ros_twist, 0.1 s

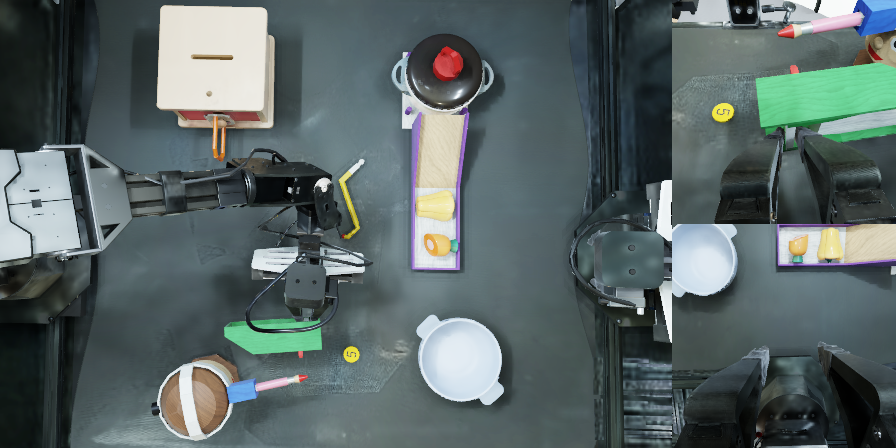R -5 -296 253, -1 34 -94, 100 0 -1, 36. L -92 39 58, -86 6 -51, 4 100 5, 7. Camera -3 1 854, 6 -1 -100, 0 -100 1

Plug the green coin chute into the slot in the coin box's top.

right_twist: {linear: {x: 0.000, y: 0.000, z: 0.000}, angular: {x: 0.00, y: 0.00, z: 0.00}}
right_gripper: {position: 0.035}
left_twist: {linear: {x: 0.156, y: 0.006, z: 0.151}, angular: {x: 0.53, y: -0.36, z: -0.05}}
left_gripper: {position: 0.000}
